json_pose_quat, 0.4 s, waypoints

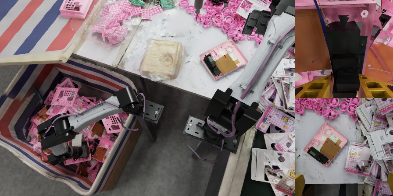R 270 -200 299, 46 2 -89, 0 -100 -2, 94. L -271 438 -343, 13 2 -99, 54 -84 5, 25. Camera -226 -91 863, 30 24 -92, 39 -91 -12
{"right": {"position": [0.270, -0.200, 0.299], "rotation": [0.012, -0.972, 0.002, -0.236], "gripper": 0.094}, "left": {"position": [-0.271, 0.438, -0.343], "rotation": [0.007, 0.957, 0.283, 0.067], "gripper": 0.025}}

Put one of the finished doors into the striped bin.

{"left": {"position": [-0.271, 0.434, -0.354], "rotation": [0.013, 0.960, 0.271, 0.064], "gripper": 0.000}}
